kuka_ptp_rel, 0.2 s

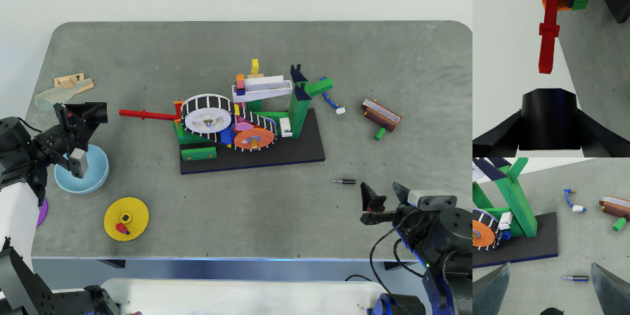R joints -4 26 31 -31 -17 10, 241 -267 202, 86 24 -45, 12 -95 -28, 69. L joints 24 81 48 9 56 119, 404 328 209, 80 -54 -26, -14 26 -96, 46. Camera -2 7 851, 43 2 -90, 2 -100 -1

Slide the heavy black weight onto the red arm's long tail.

R: GRIP(69.7)
L: PTP_REL {A1 0.04, A2 0.19, A3 0.29, A4 0.22, A5 0.86, A6 3.07}
L: GRIP(0.2)
